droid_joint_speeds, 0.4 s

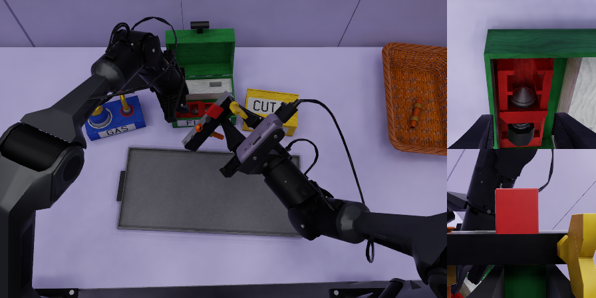R joints 44 91 -28 11 -56 -47, 327 -43 241, 80 59 -6, 50 -62 60, 26. L joints -24 132 -109 -13 61 -115, 442 53 87, 4 -32 -95, 100 5 2, 40. Camera -4 -6 855, 39 -4 -92, -1 -100 4

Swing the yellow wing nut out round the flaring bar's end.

[0.03, 0.02, 0.02, 0.02, -0.07, 0.00, 0.99, -0.07, -0.37, 0.18, 0.28, -0.05, 0.05, 1.00]
